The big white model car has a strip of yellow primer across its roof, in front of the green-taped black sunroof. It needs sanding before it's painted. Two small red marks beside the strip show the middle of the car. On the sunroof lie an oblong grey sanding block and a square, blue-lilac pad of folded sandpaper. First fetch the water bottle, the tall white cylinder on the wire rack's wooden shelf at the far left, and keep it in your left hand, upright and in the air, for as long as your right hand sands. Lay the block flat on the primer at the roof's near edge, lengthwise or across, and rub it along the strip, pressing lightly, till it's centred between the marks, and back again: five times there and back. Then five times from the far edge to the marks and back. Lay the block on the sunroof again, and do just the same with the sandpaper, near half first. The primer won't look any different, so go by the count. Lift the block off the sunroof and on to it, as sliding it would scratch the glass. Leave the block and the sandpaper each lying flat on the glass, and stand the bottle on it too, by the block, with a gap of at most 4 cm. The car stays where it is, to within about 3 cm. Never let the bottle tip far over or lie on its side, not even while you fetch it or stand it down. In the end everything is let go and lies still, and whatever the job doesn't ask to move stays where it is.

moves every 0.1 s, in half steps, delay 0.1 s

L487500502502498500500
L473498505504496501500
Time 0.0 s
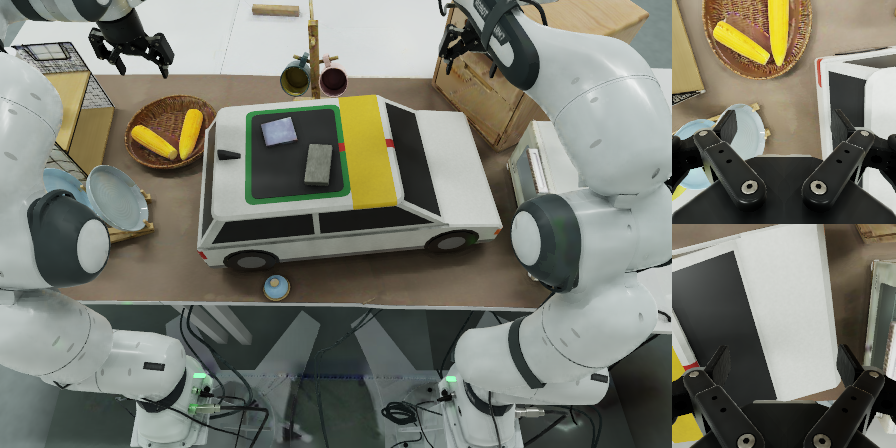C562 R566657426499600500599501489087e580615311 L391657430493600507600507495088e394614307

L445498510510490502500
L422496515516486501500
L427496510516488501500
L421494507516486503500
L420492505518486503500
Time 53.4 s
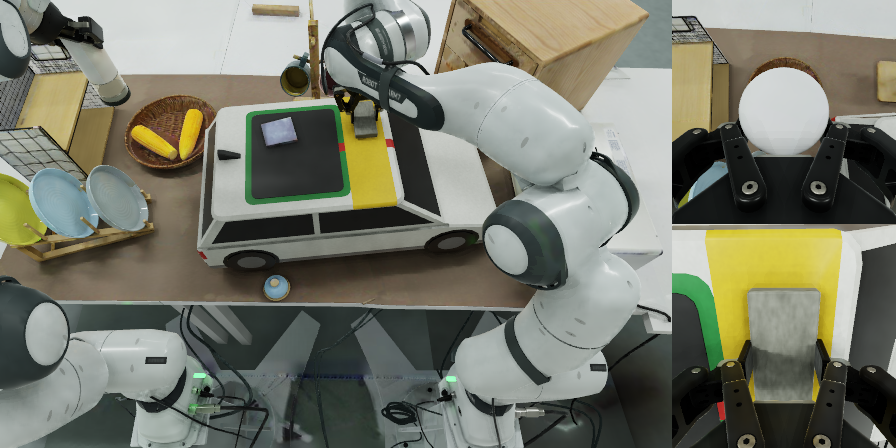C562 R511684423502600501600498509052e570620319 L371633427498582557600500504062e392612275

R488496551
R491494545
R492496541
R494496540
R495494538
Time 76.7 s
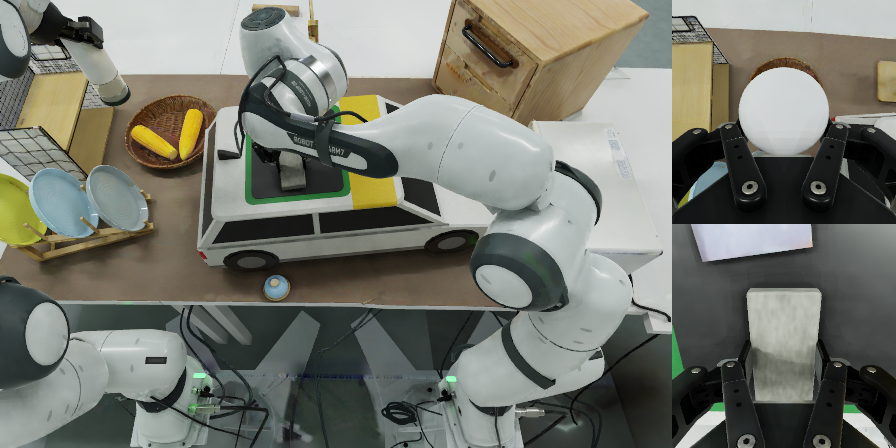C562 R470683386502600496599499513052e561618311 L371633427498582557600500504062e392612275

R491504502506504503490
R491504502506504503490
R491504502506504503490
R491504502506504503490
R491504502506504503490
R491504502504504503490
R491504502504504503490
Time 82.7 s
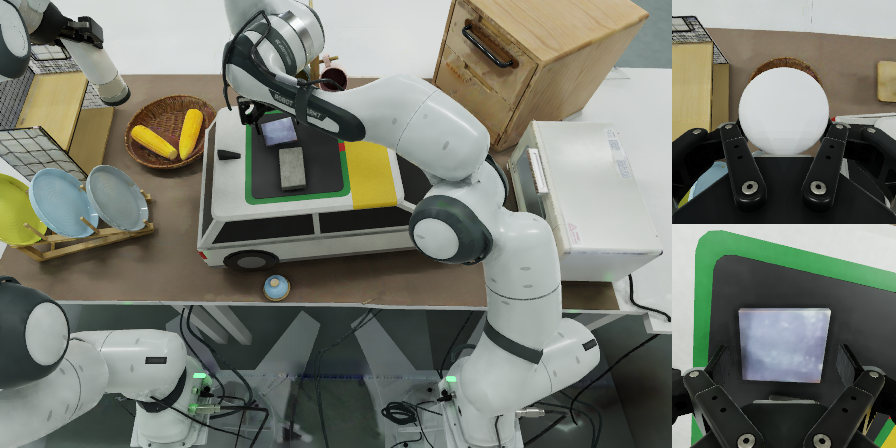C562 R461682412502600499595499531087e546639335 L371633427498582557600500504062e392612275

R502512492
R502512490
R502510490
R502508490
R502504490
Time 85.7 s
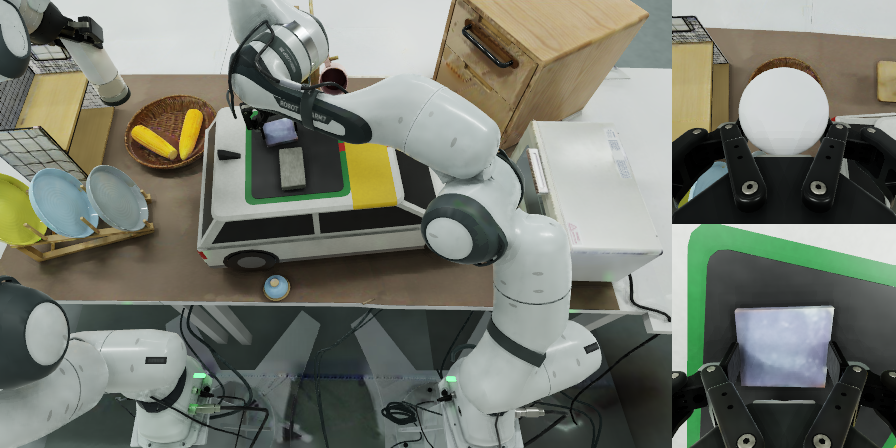C562 R462684411500600501595500530070e550635333 L371633427498582557600500504062e392612275

R500504500500498500460
R500504500500498500460
R500504500500498500460
hold
hold
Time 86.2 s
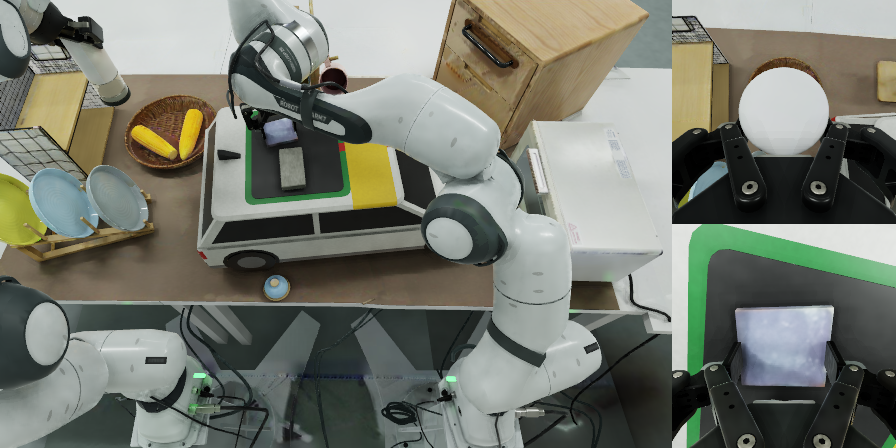C562 R462684411500600501595500531069e550635333 L371633427498582557600500504062e392612275

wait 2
R500498500
R500492500
R502478498
R507466495
R526456483500504500490
R545452468498506500490
R571458451498510498490
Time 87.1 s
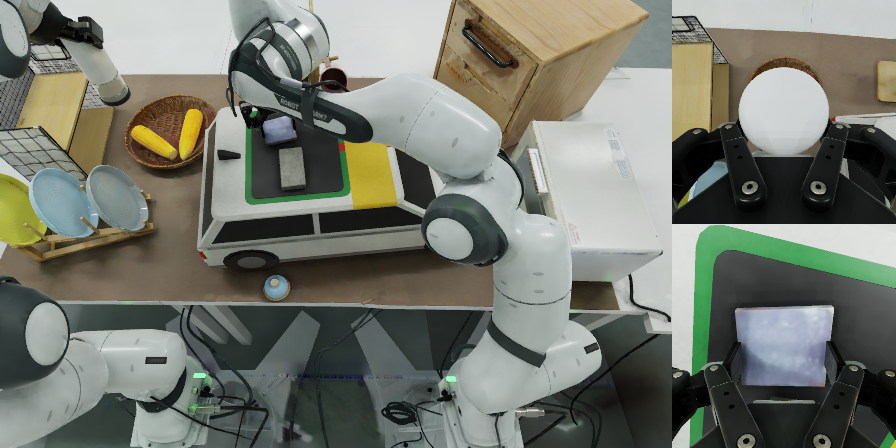C562 R463680410498600500595502530069e553632330 L371633427498582557600500504062e392612275

R592468436499512496490
R596480435501512494490
R601490432505512493490
R601498430505512493490
R604502428507512493490
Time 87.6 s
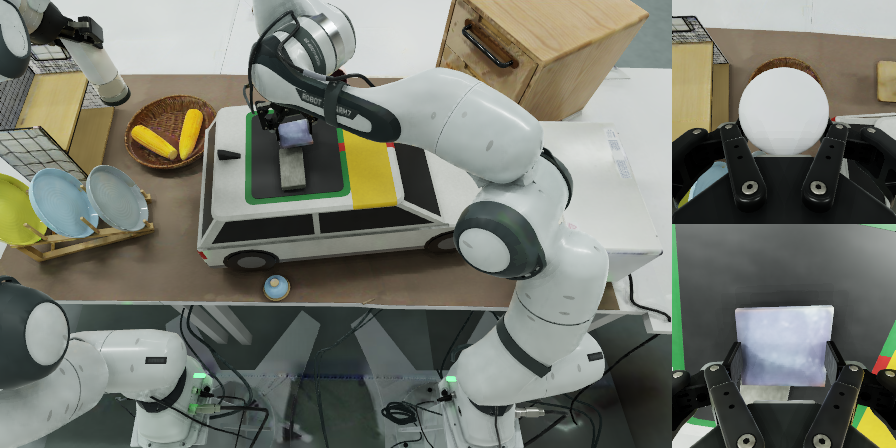C562 R474677401497600497597503526069e561623320 L371633427498582557600500504062e392612275

R607502429507512493490
R609502430507512493490
R607502431507512493490
R607500431509512496490
R605498433509512496490
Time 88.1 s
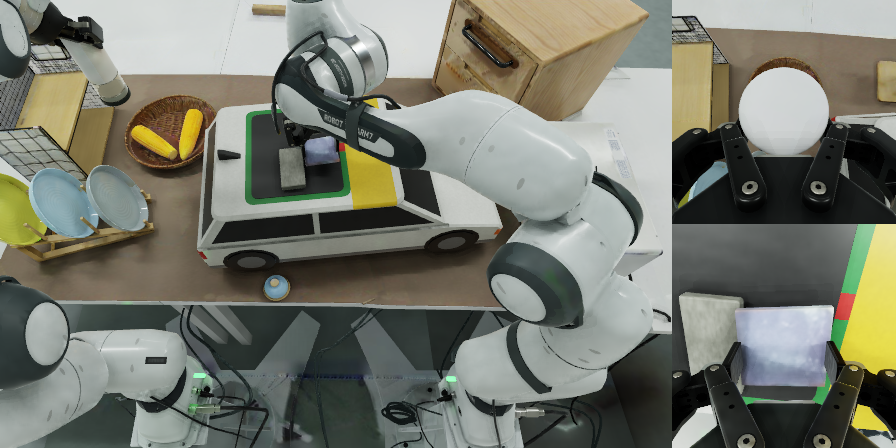C562 R491678388499600496598502519069e567614299 L371633427498582557600500504062e392612275

R605498433509512496490
R603498432509512496490
R598500436509512498490
R587500441509510498490
R575504451508510500490
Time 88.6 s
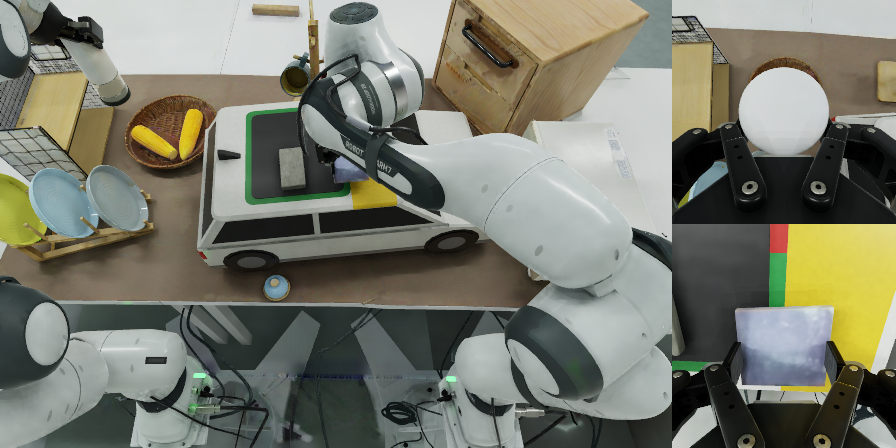C562 R506678378500600497599500513069e569611280 L371633427498582557600500504062e392612275

R561508459508508500490
R547510468508506500490
R533516478506504499490
R521518486506502499490
R514518491
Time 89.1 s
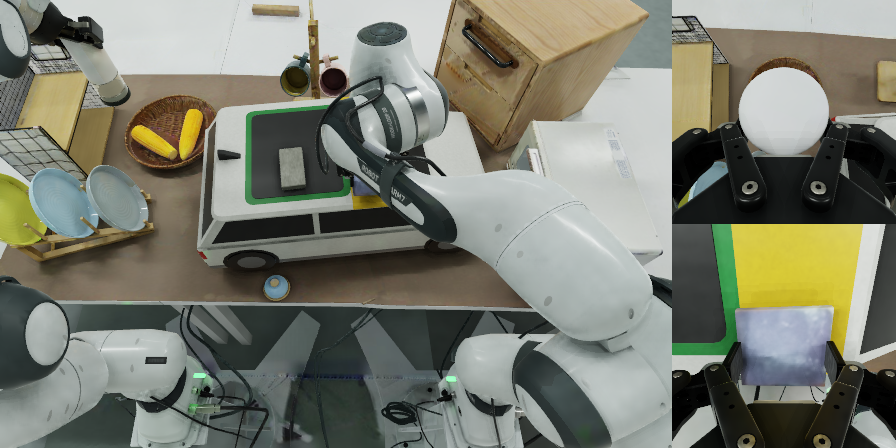C562 R513681373500600498600500509069e570612270 L371633427498582557600500504062e392612275

R509510496
R507508497
R505508497
R503510496
R503508496
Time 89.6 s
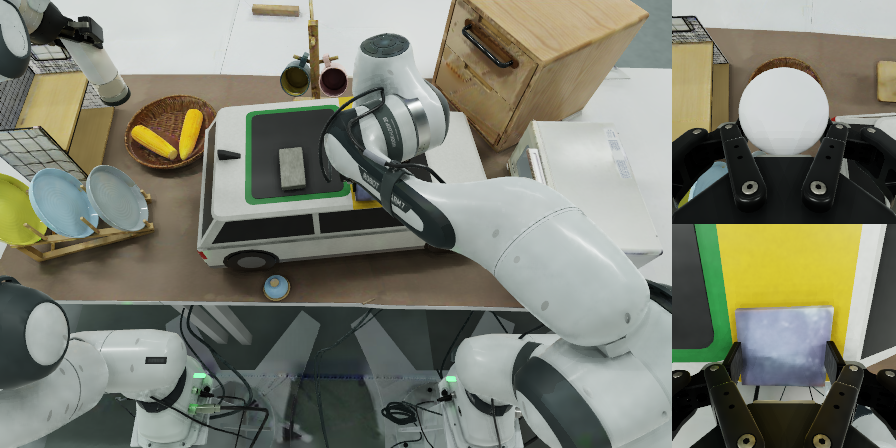C562 R513684373500600498600500509069e570612269 L371633427498582557600500504062e392612275

R503508496
R503508496
R503506496
R503506496
R503506496
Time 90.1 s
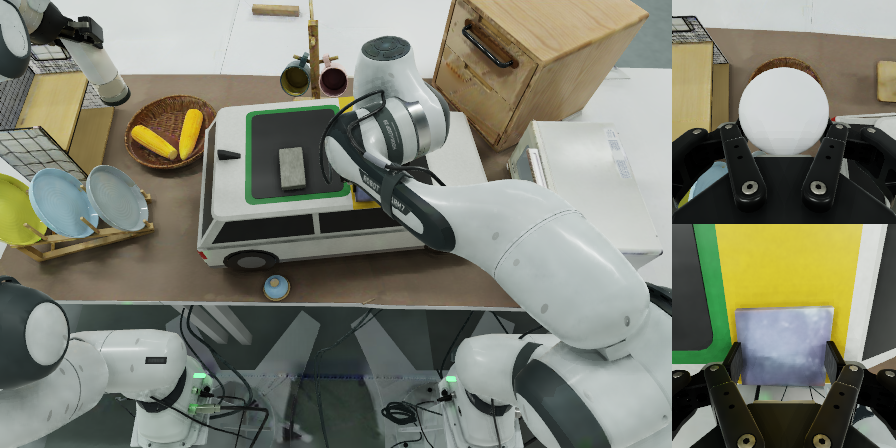C562 R513685373500600499600500509069e570612268 L371633427498582557600500504062e392612275

R503506496
R503506496
R503506496
R503506496
R503506496
R503506496
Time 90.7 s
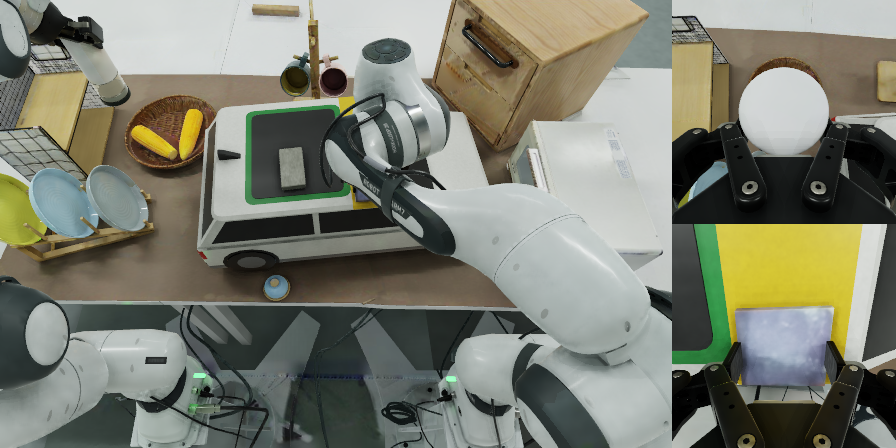C562 R513685373500600501600500509069e570612269 L371633427498582557600500504062e392612275

R503506496
R503506496
R501504527
R499502557
R498500561
R495498589
R494498607
R492498606
R488500614
R485498619
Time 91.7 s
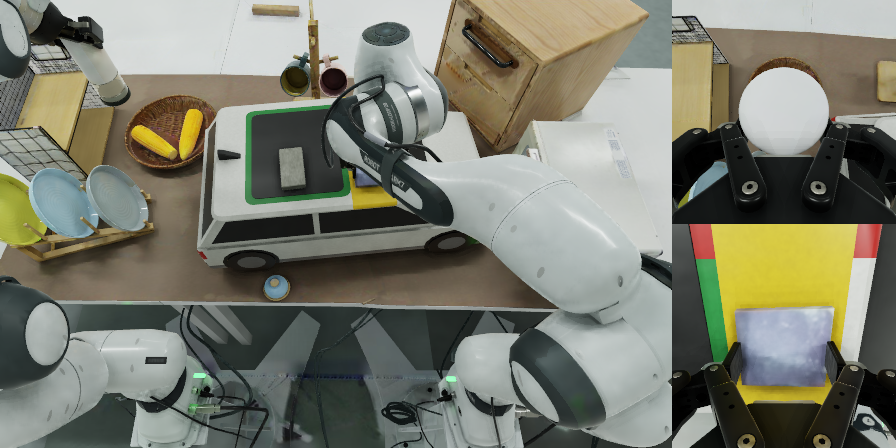C562 R513685387500600501599500510070e570611281 L371633427498582557600500504062e392612275

R485496609
R484496613
R485494617
R488494595
R492494541
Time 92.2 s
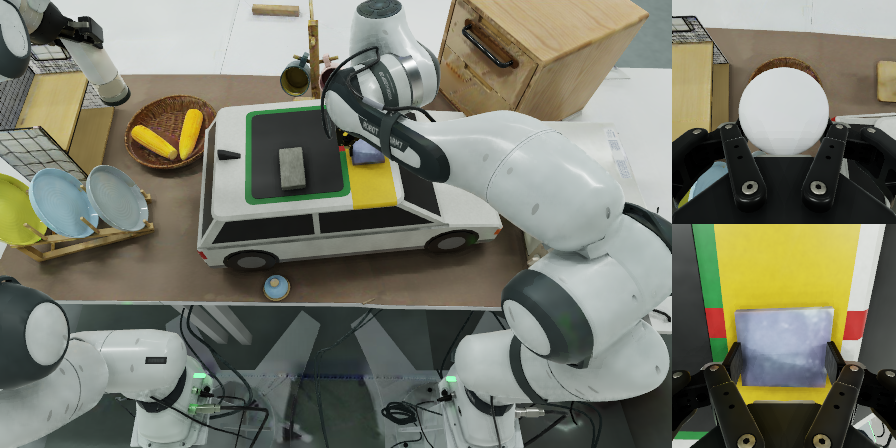C562 R511685401499600501599501512070e570612293 L371633427498582557600500504062e392612275

R501496486498506498490
R503496466501504496490
R506496436501504496490
R509496412501504496490
R513494401501504496490
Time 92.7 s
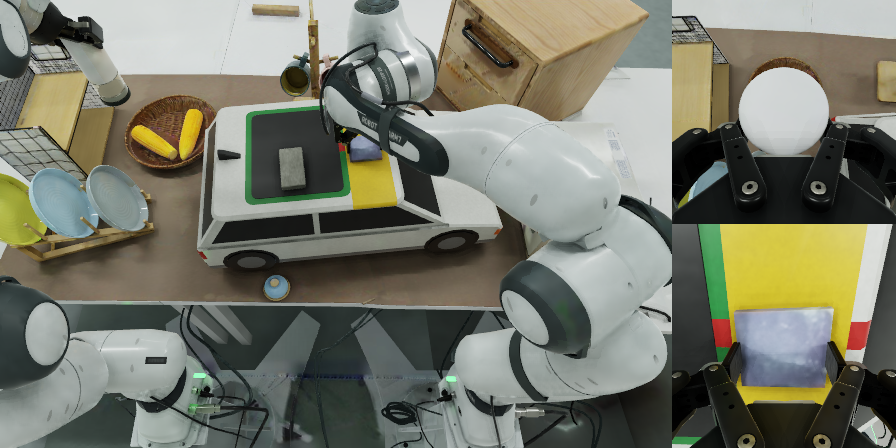C562 R511685395499600500599501511070e570612290 L371633427498582557600500504062e392612275

R519498392
R522500388
R523500392
R525500391
R526500389
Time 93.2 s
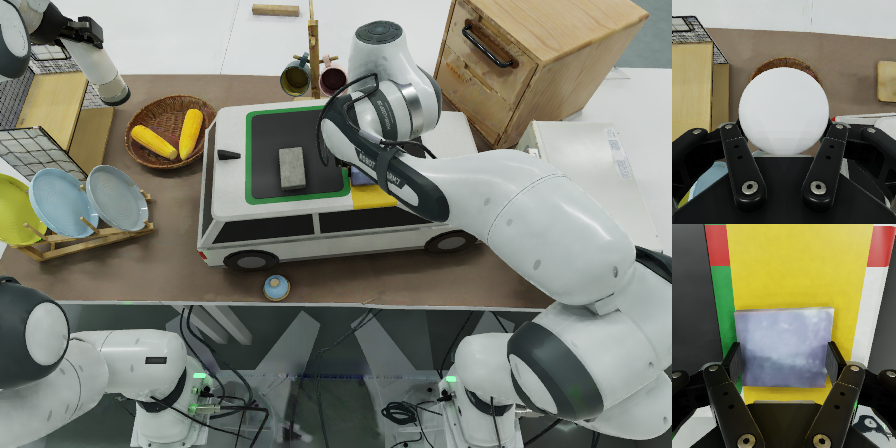C562 R511685380500600501599500510070e569612275 L371633427498582557600500504062e392612275

R523500403
R518496459
R514490513
R507490538494500499490
R503490568494500499490
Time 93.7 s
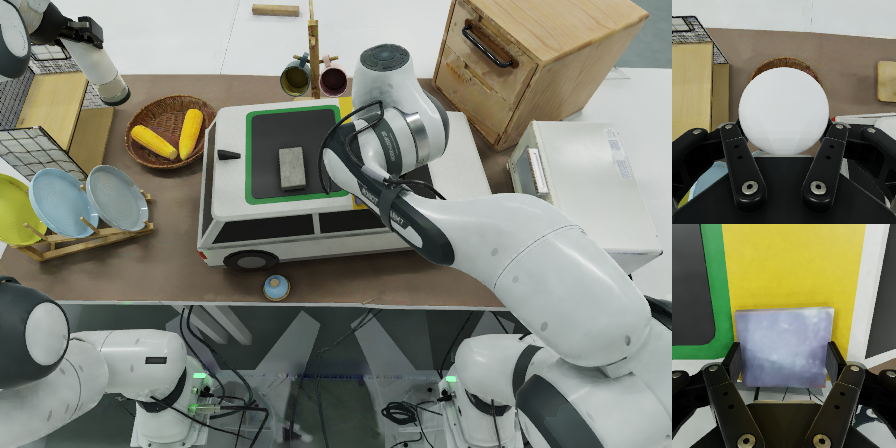C562 R513685373500600503600500510070e570613267 L371633427498582557600500504062e392612275

R500490594
R498490606
R492488617
R487488622
R485492619
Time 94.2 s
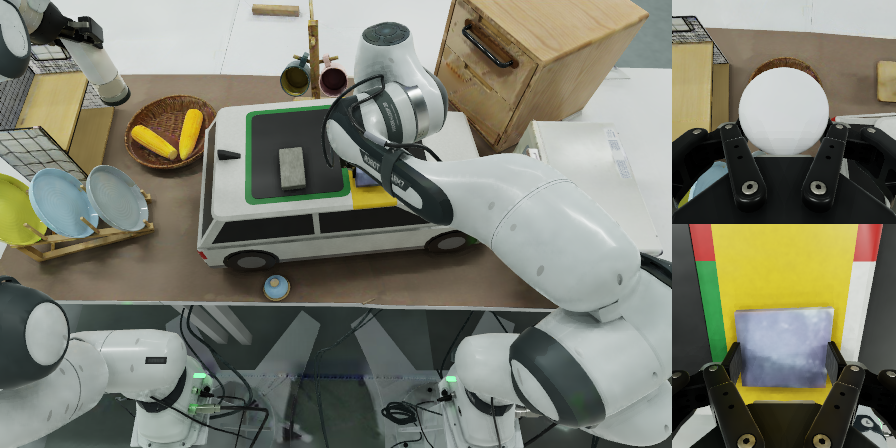C562 R513685386500600501599500511070e570611280 L371633427498582557600500504062e392612275

R483492619
R483494621
R486492605498506498490
R490496549498506498490
R497498493498506498490
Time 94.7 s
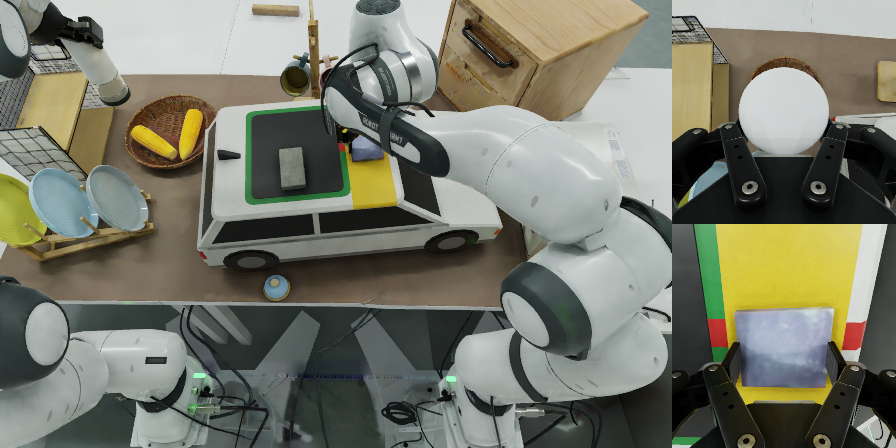C562 R511685401499600500599501512070e570612294 L371633427498582557600500504062e392612275

R502496470501506496490
R506496440501506496490
R509496414501506496490
R513496403501506496490
R517496391501506496490
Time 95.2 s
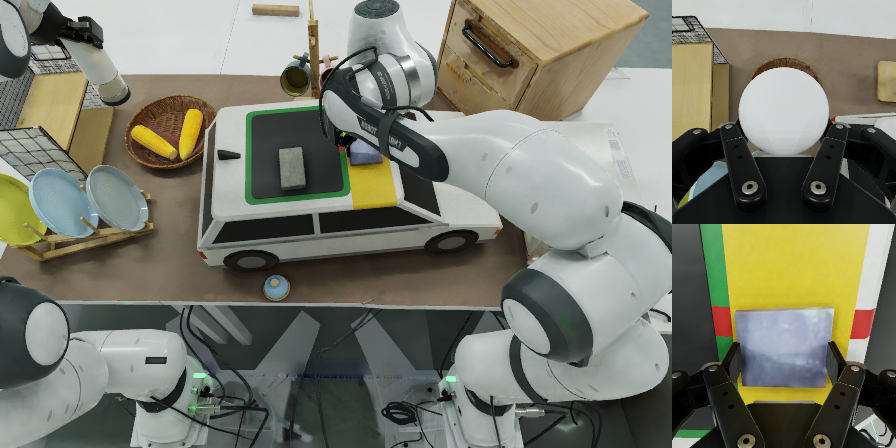C562 R511685394499600500599501511071e570612289 L371633427498582557600500504062e392612275

R520496388
R523496392
R525496391
R526496389
R525496403
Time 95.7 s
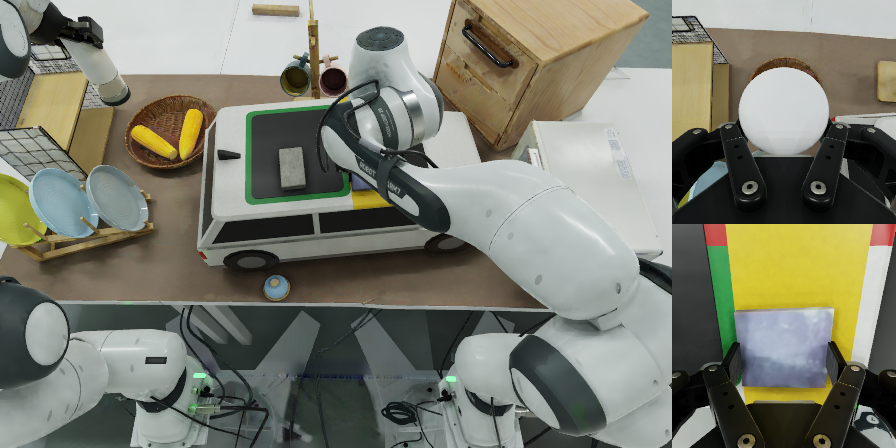C562 R512685377499600501600500509071e569612273 L371633427498582557600500504062e392612275

R518492459
R514490513
R507492538
R503494570
R500494596
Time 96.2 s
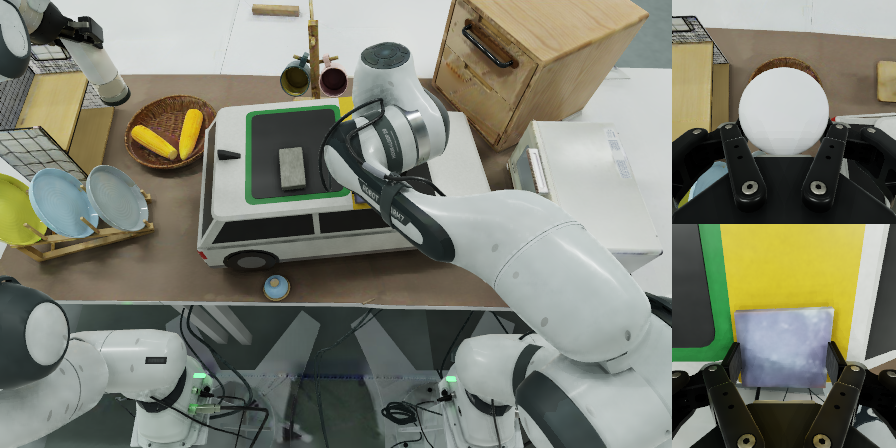C562 R513685374499600502600500509071e570613268 L371633427498582557600500504062e392612275

R497494609
R493494621
R488492624
R487492620
R485492621
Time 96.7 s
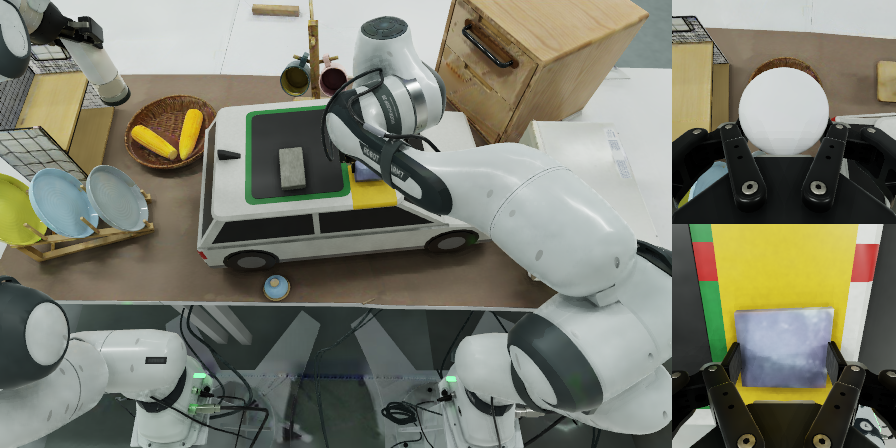C562 R513685390500600501599500511071e570611283 L371633427498582557600500504062e392612275

R484494623
R485494607
R493496547
R500498492498506498490
R504498470
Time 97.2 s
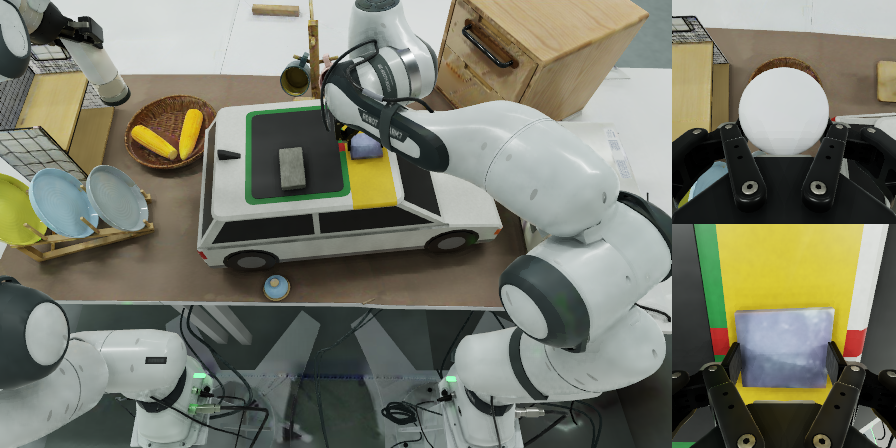C562 R511685401499600500599501511071e570612295 L371633427498582557600500504062e392612275

R506498440
R509496414
R513494401
R517496389
R520498386
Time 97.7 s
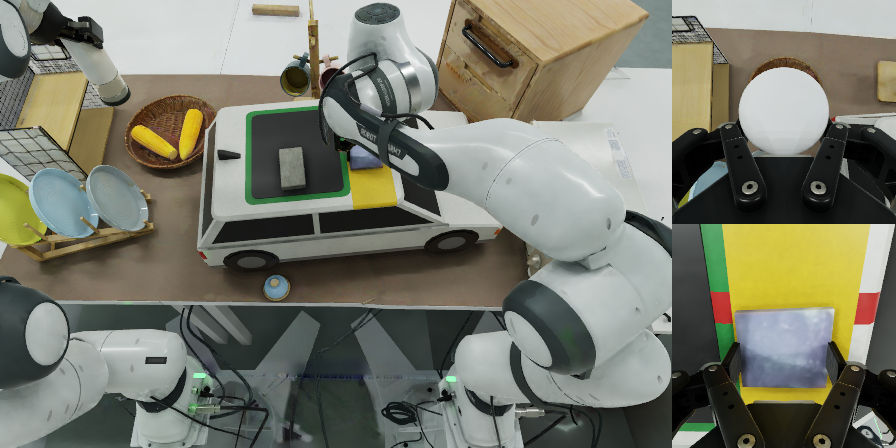C562 R511685389499600501599501510070e570612284 L371633427498582557600500504062e392612275

R521502390
R524500388
R526500387
R525500403
R519496457
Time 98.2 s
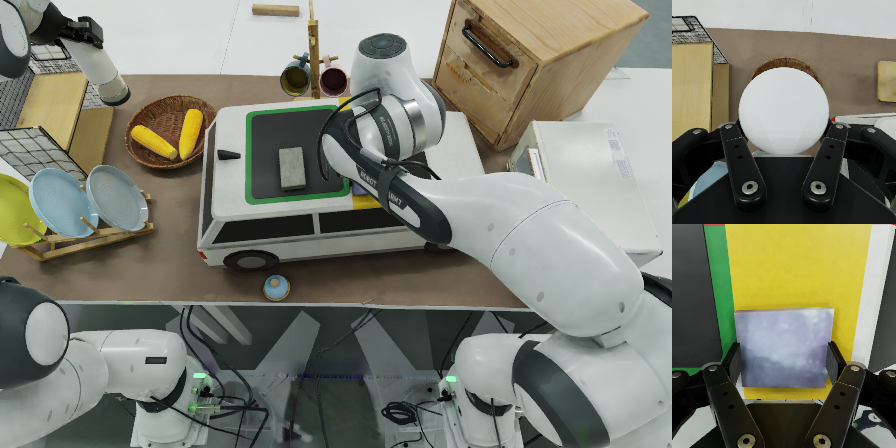C562 R512685373499600503600500509070e570612269 L371633427498582557600500504062e392612275

R514492511
R507492536494500497490
R503492568494500499490
R500490594494500497490
R497490607
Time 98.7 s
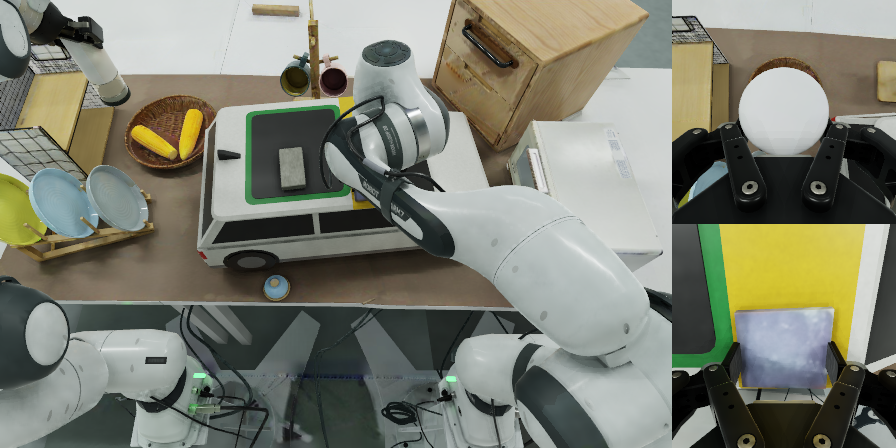C562 R513685376499600502600500509070e570612270 L371633427498582557600500504062e392612275

R492494617
R489494622
R487492618
R485492621
R484490623
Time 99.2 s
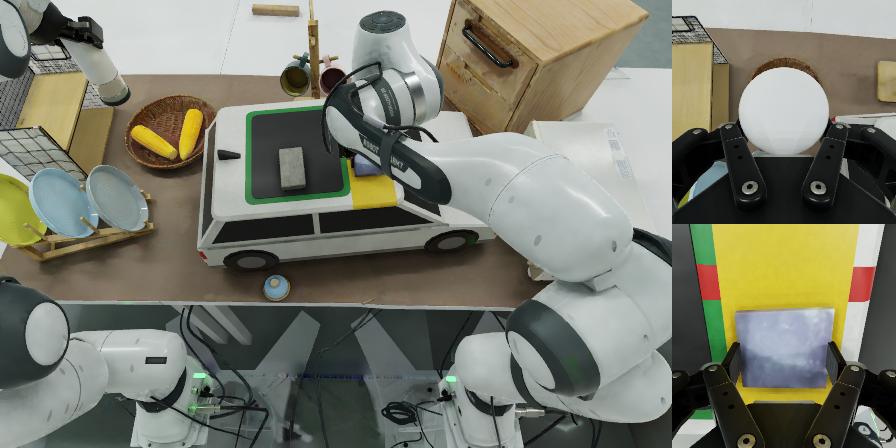C562 R512685395500600501599500511070e570611287 L371633427498582557600500504062e392612275

R485490607
R493494547
R498496491
R502496468
R506496438
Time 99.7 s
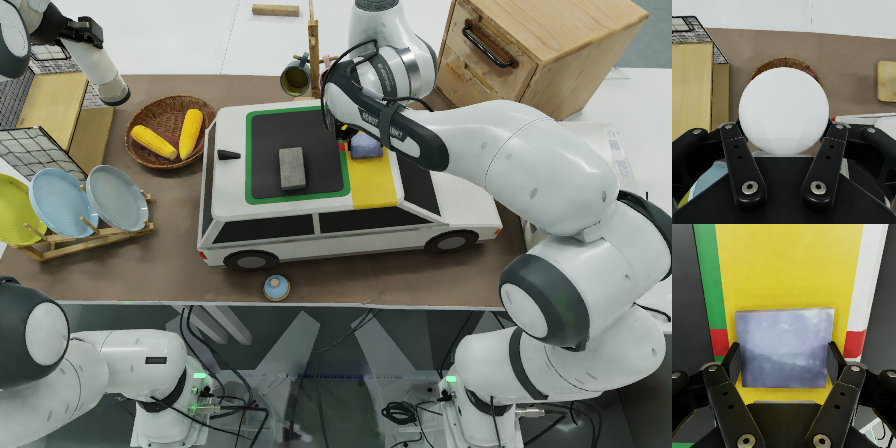C562 R511685401500600501599500511071e570612295 L371633427498582557600500504062e392612275

R509498412
R513498401
R517500391
R520500386
R521500390
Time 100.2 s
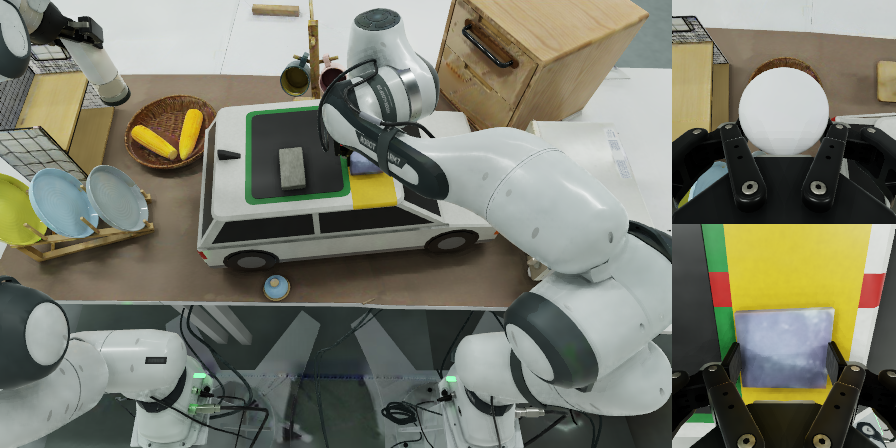C562 R511685387499600501599501510071e570611282 L371633427498582557600500504062e392612275

R524502387
R526502385
R525504401
R519504455
R512498511
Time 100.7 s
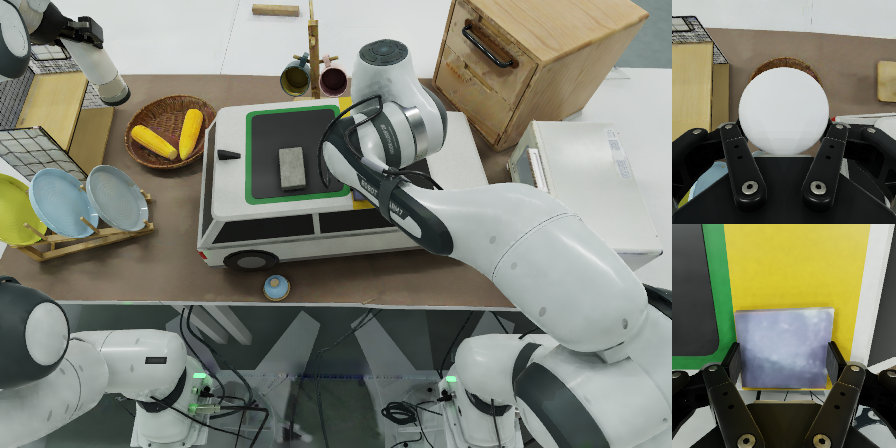C562 R513685372500600503600500509071e570613268 L371633427498582557600500504062e392612275

R508498534494500499490
R503496566494500499490
R500492596
R497492611
R493492621
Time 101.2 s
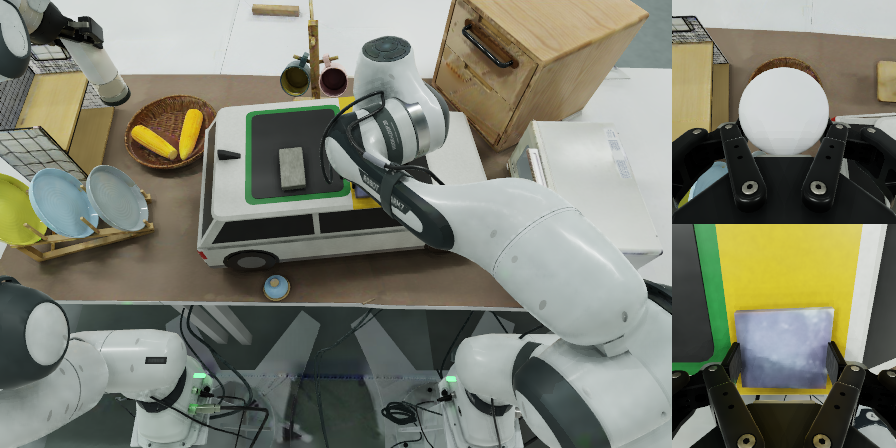C562 R513685379500600502600500509070e570612272 L371633427498582557600500504062e392612275

R488492624
R487492620
R485490621
R482488623
R485490607
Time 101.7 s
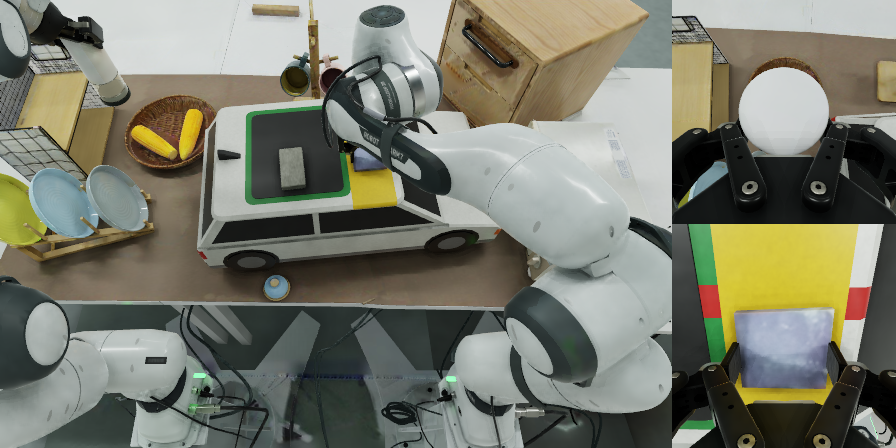C562 R512685398500600501599500512071e570611290 L371633427498582557600500504062e392612275

R491496547
R498500489498504498490
R500500467
R504498438
R507498414
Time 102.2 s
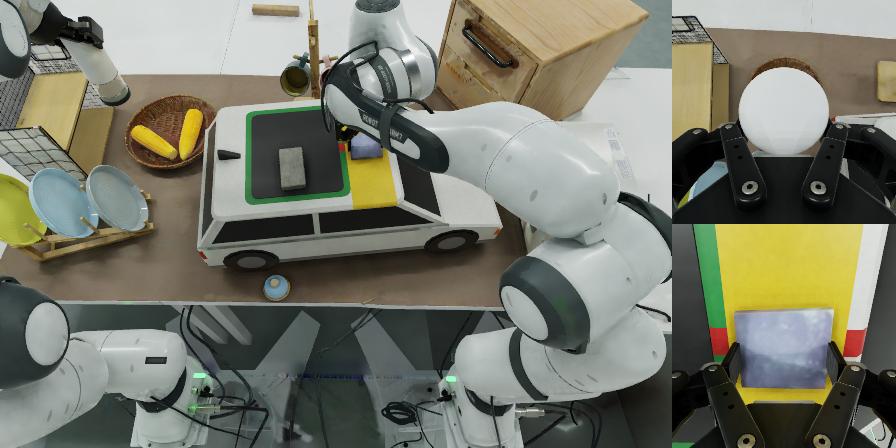C562 R511685399499600501599501511070e570612292 L371633427498582557600500504062e392612275

R513498403
R517494393
R519494394
R521498402
R520494420
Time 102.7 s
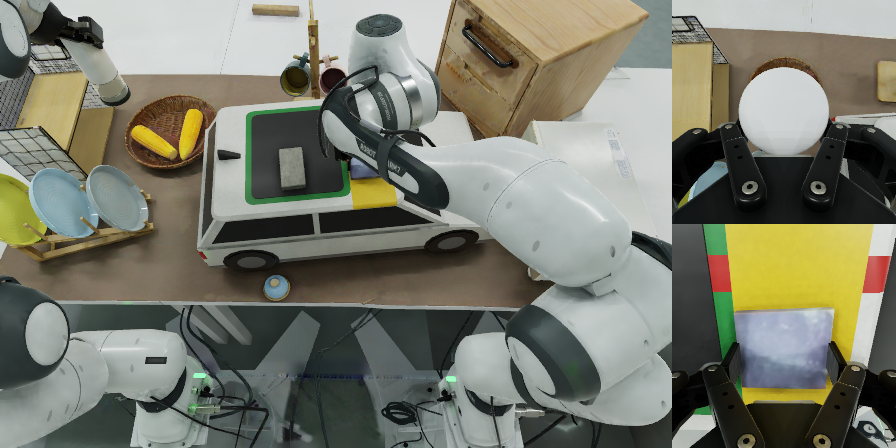C562 R511685385499600501599501510071e569611280 L371633427498582557600500504062e392612275

R519494432
R518494440
R517498446
R515498452
R513498456
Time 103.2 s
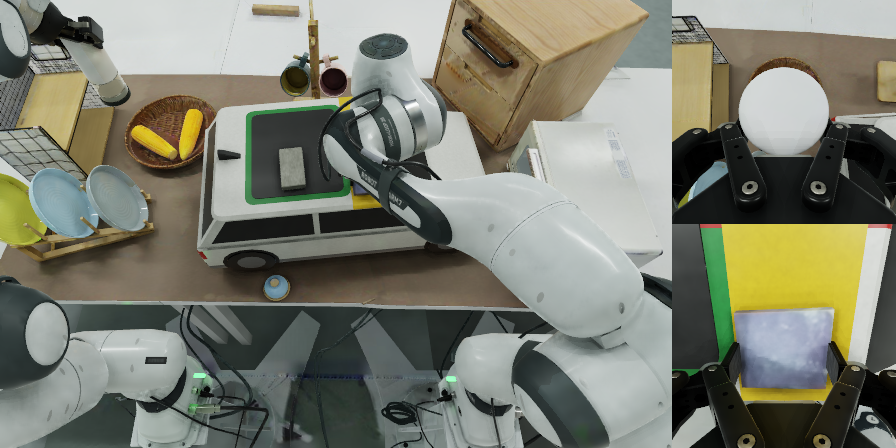C562 R513685376499600503600500510071e569612269 L371633427498582557600500504062e392612275

R512498458
R510498459494500497490
R510498459494500497490
R508498459494500497490
R507498463494500497490
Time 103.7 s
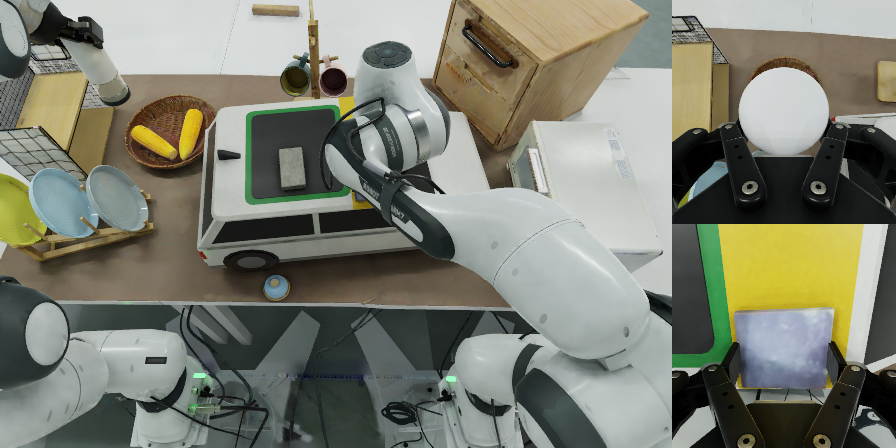C562 R513685373499600503600500509071e570613265 L371633427498582557600500504062e392612275

R508498467493500497490
R507498473493500497490
R507498475493500497490
R500500500500500500490
hold
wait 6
